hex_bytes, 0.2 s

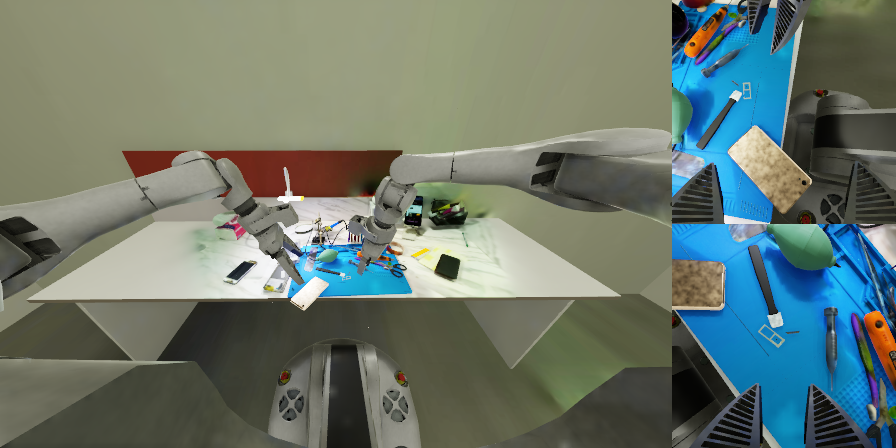R 103 492 539, -12 95 27, 59 -15 79, 42. L -115 428 472, 46 89 8, 17 0 -99, 119. Base. Camera 592, 0 50 87, 100 0 0

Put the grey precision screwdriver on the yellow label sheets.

800800800800800800A768008008008008008000218847FA7FE
